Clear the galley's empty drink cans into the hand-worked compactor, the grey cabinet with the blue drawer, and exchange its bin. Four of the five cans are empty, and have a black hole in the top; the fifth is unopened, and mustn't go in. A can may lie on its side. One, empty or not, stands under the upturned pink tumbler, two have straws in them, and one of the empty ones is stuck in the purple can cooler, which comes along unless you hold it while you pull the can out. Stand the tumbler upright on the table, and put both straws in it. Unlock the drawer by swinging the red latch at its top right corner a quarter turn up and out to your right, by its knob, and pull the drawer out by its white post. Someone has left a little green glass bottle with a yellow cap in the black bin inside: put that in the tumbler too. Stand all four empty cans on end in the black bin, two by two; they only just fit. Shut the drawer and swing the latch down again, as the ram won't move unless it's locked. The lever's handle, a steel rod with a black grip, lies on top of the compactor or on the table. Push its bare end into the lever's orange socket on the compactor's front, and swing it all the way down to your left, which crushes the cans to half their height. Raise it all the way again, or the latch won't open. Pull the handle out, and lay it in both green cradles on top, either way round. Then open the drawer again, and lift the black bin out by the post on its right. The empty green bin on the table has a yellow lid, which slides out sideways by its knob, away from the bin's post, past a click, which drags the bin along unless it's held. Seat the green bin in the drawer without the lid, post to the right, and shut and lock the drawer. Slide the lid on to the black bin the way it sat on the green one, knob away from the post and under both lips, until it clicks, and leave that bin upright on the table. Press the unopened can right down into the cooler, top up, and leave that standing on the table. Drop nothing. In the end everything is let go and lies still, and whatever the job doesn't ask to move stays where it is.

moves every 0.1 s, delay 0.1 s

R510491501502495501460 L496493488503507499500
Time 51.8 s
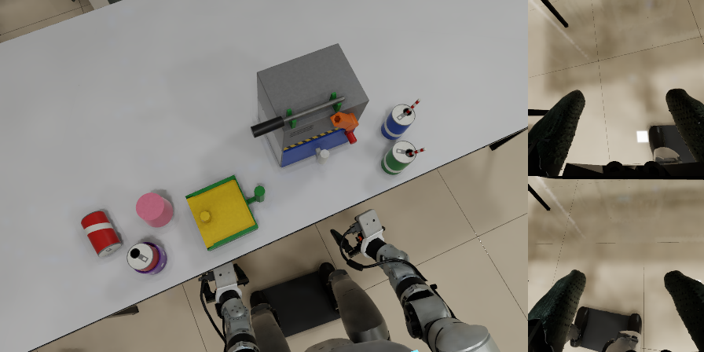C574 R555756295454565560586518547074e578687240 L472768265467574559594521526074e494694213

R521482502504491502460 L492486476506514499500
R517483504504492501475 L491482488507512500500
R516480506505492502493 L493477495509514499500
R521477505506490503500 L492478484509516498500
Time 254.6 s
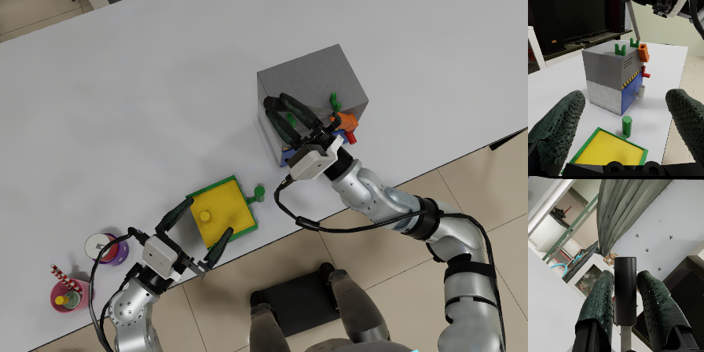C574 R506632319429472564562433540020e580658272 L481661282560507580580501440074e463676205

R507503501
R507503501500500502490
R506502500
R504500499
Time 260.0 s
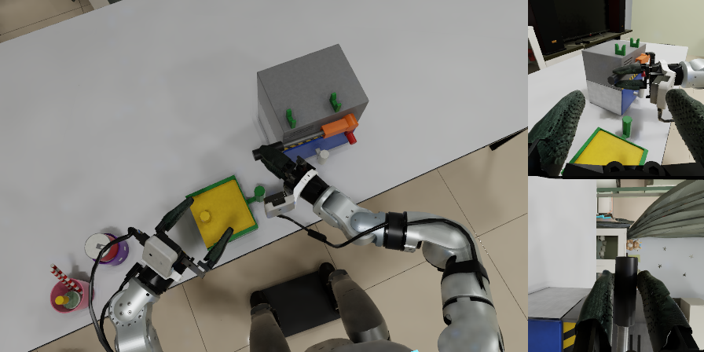C574 R501677316424509565495400507021e577663271 L481661282560507580580501440074e463676205

R502525499499501489490
R502524499499501490490
R502523499499501490490
R502523499499501490490
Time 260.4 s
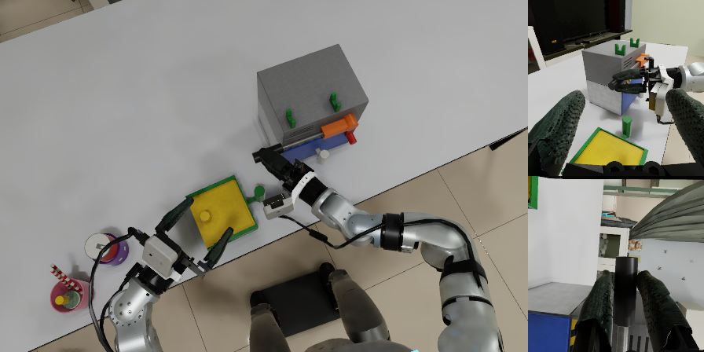C574 R501681316425512565488401504021e576663271 L481661282560507580580501440074e463676205

R502523499498501490490
R502520499498501492490
R502517499497501494490
R502515499497500495490
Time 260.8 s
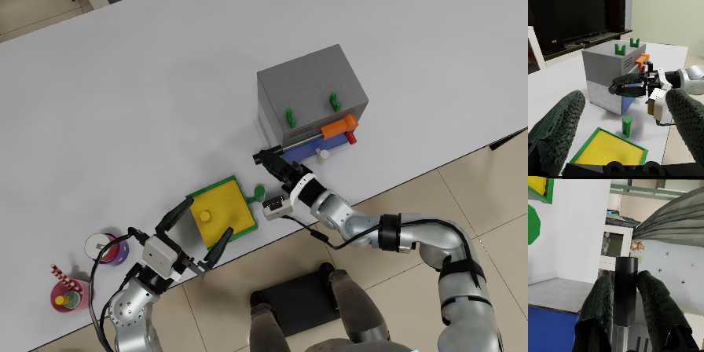C574 R501683317426514566483402502021e576663271 L481661282560507580580501440074e463676205

R502514499497500495490
R502514499497501495490
R502513499497501495490
R502513499497501495490
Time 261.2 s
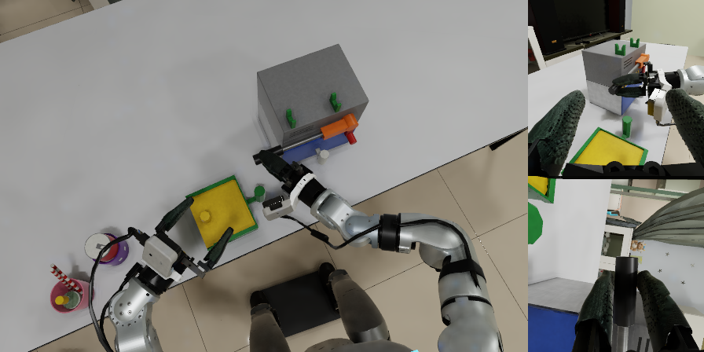C574 R501684317426515566482402502020e576663271 L481661282560507580580501440074e463676205

R502513499497501495490
R502513499497501496490
R503516499497501494490
R503519499498501492490
R504522499499501491490
R504522500499501491490
R503518499498501493490
R503516499497501494490
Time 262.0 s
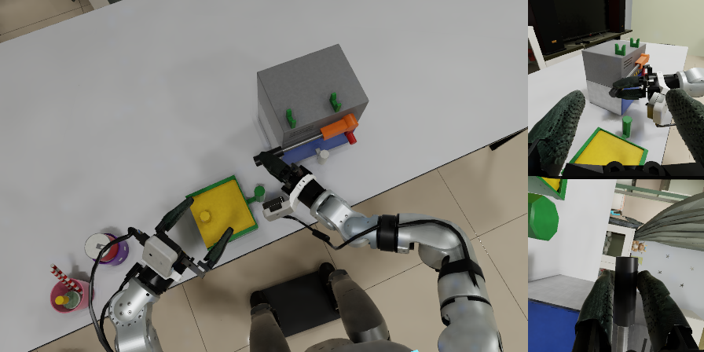C574 R501686317427516566478403500020e575663271 L481661282560507580580501440074e463676205

R503514499496501495490
R503514499497501495490
R503514499497501495490
R503514499497501495490
R503514499496501495490
R503514499496501495490
R504517499497501493490
R506519499498501492490
R506521498498501491490
R507523498498501490490
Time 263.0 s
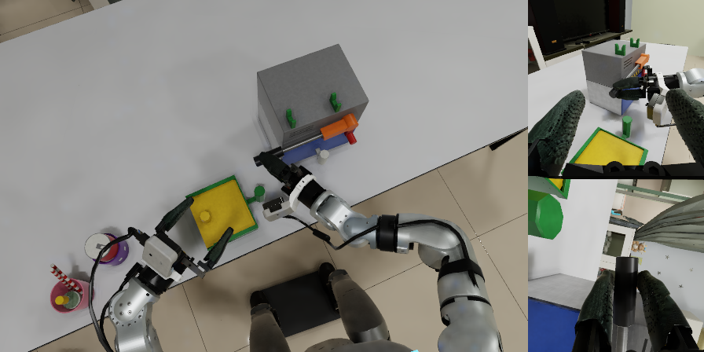C574 R501686317427516566476403498021e575663271 L481661282560507580580501440074e463676205

R508525498498502489490
R509526497497502489490
R509525498496502491490
R508524498495502492490
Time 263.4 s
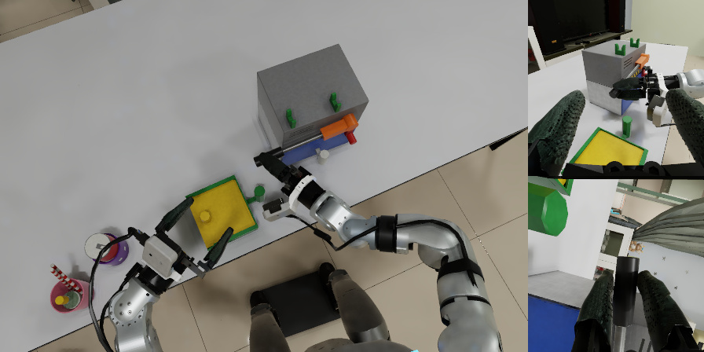C574 R501686317427516567474404495021e575663271 L481661282560507580580501440074e463676205

R508524499495502492490
R508524498494502492490
R508524498494502492490
R508524498494502492490
R508524498494502492490
R508524498494502493490
R506512498491502500490
R503500498489501507490
R501490498486501513490
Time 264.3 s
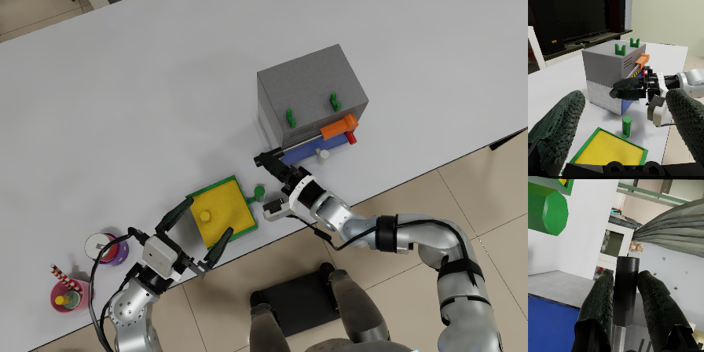C574 R502686316427517566474403497021e575663271 L481661282560507580580501440074e463676205

R498480499488501517490
R497470500490501519490
R497464500491500521490
R500462501492500522490
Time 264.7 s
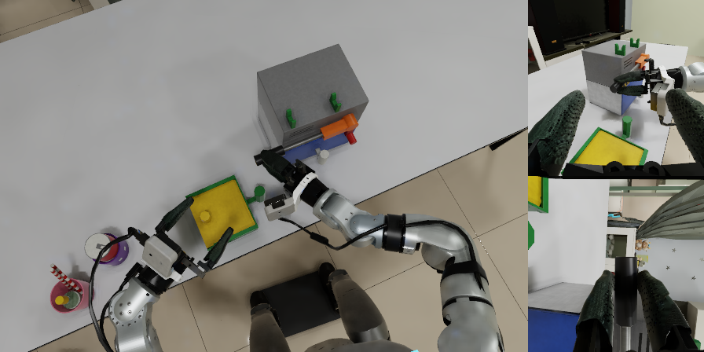C574 R502681316425514565492401512020e578664270 L481661282560507580580501440074e463676205

R502461501492500522490
R505461502492500522490
R507461503492500522490
R509462504492500522490
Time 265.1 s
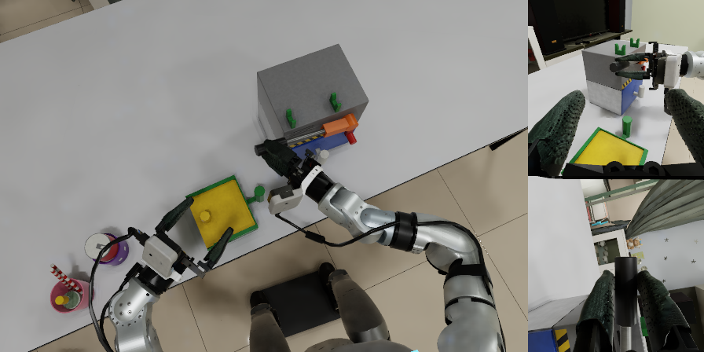C574 R503669316423502564516404522020e580664269 L481661282560507580580501440074e463676205

R511462505492500522490
R514463506492500523490
R516464506492500523490
R519466507492500523490
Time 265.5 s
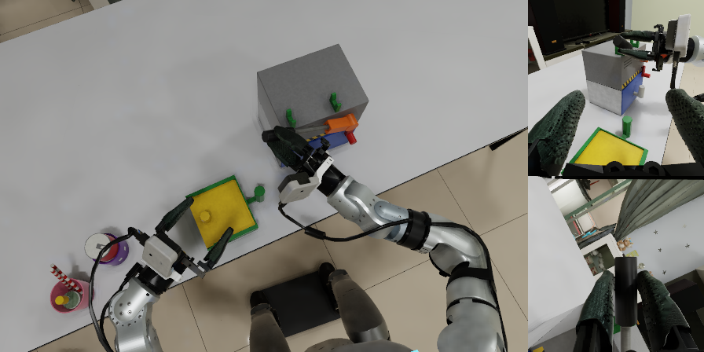C574 R506657318424489564539413531019e583665268 L481661282560507580580501440074e463676205

R520467507492500522490
R522470508492500522490
R524471509492500522490
R525474509492500521490
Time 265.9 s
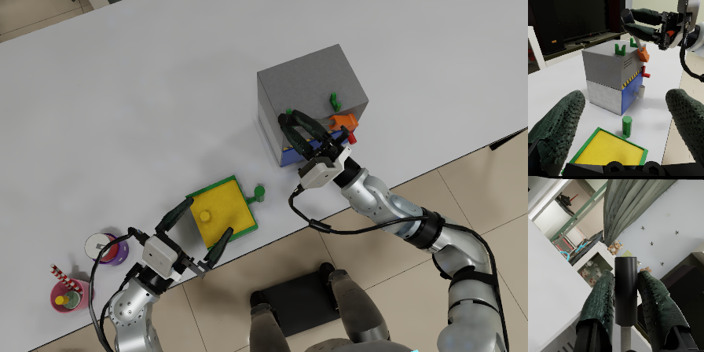C574 R513647321428477566559429539020e585666266 L481661282560507580580501440074e463676205

R525476510492500520490
R516484507495501514490
R510490505497502509490
R502494502501503501490
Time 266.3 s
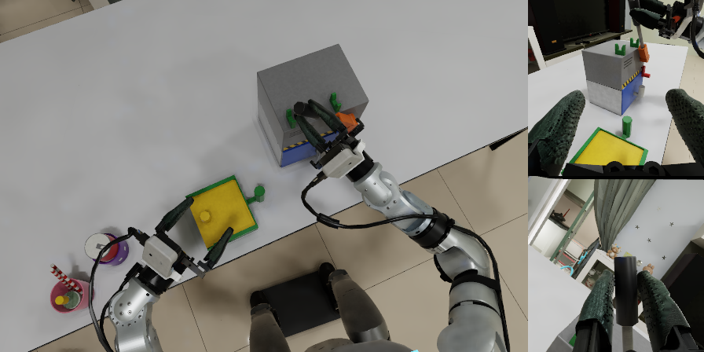C574 R518642322431471566568443546020e586668265 L481661282560507580580501440074e463676205

R495496499504504496490
R489488497504504496490
R484479494504502497490
R479471489503499500490
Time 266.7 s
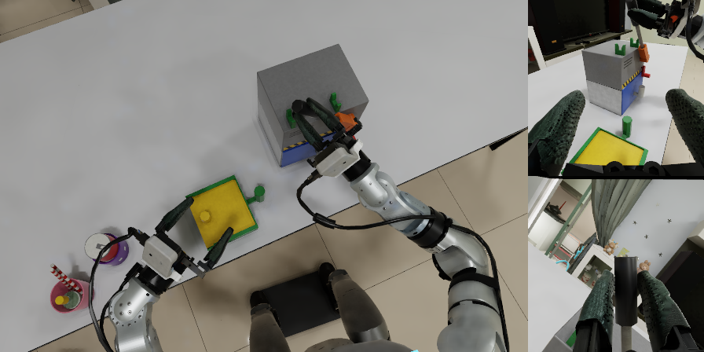C574 R517643323433475570567440543020e585667266 L481661282560507580580501440074e463676205

R475461485504498503490
R475460483507496501490
R479471488508497495490
R488501500506501485490
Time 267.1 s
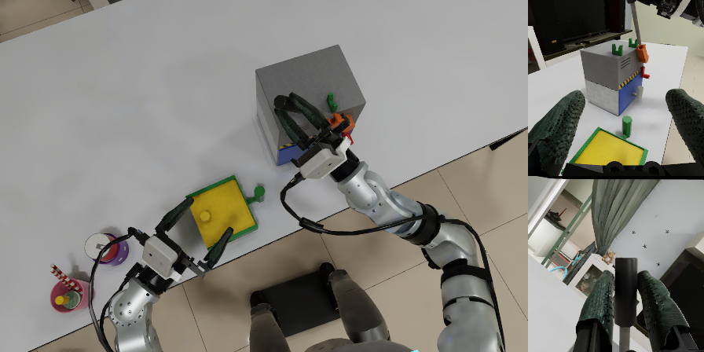C574 R509631319432471567566437541020e579662270 L481661282560507580580501440074e463676205

R488509501507501481490
R490513503508501479490
R491516503508501479490
R493521505508501479490
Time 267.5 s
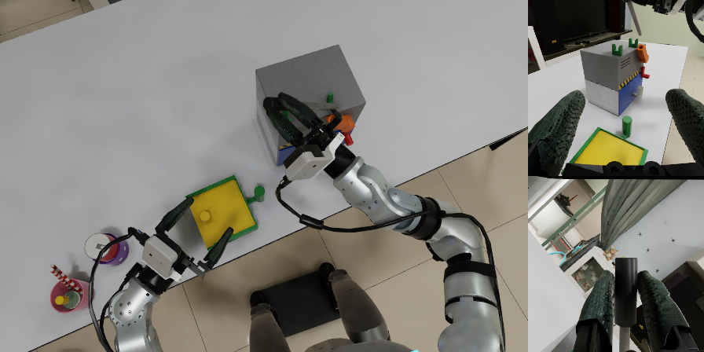C574 R506633320427480565551421534020e579657273 L481661282560507580580501440074e463676205

R494523505509500479490
R495526506509500479490
R495529505509500479490
R495530505508500480490
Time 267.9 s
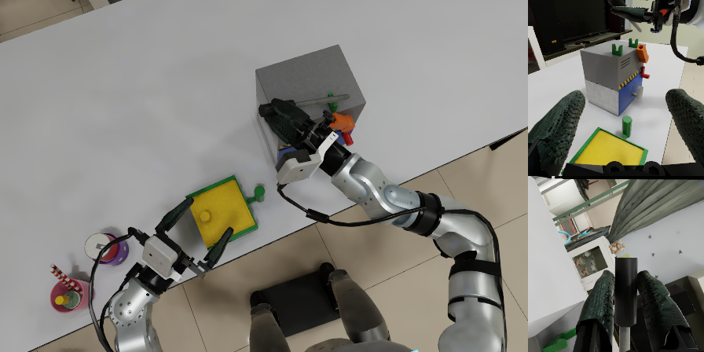C574 R504642321423493564529408526020e581654273 L481661282560507580580501440074e463676205

R496527505507501482490
R497522505506501486490
R497518504505501489490
R497514504504501491490
